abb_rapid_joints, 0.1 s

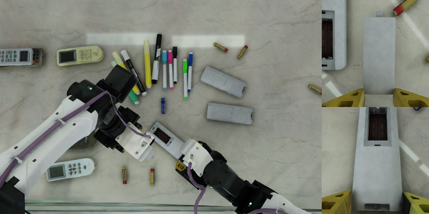R joints 55 83 13 29 3 4, 186 -59 15, 47 58 -67, 77 -64 -1, 44. L joints -33 105 69 -58 22 95, 227 86 55, -26 -28 -92, -79 61 3, 25. Camera 151 -1 847, 20 1 -98, 0 -100 -1
T_ROB_R: MoveAbsJ [55.1,83.4,12.7,29.3,2.8,3.6], vmax, fine, tool0;
T_ROB_R: g_MoveTo 43.9;
T_ROB_L: MoveAbsJ [-32.8,104.8,69.4,-57.6,21.5,95.2], vmax, fine, tool0;
T_ROB_L: g_MoveTo 24.8;

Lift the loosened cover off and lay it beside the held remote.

T_ROB_R: g_MoveTo 33.9;
T_ROB_L: MoveAbsJ [-31.5,101.0,63.6,-53.4,21.2,97.1], vmax, fine, tool0;
T_ROB_L: g_MoveTo 21.3;
